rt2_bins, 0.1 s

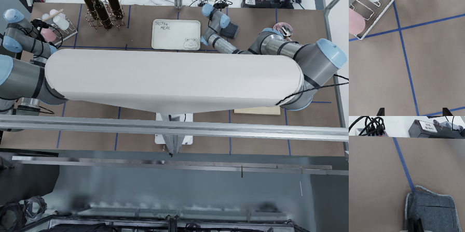R 802 -363 35, 24 -53 -81, -36 -83 44, 9. L 405 798 270, -2 2 -100, -22 -98 -1, 88. Camera -272 -8 1422, 23 1 -97, 2 -100 0

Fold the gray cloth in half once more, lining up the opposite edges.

0 128 127 131 139 123 128 255 128 128 128 128 128 128 0
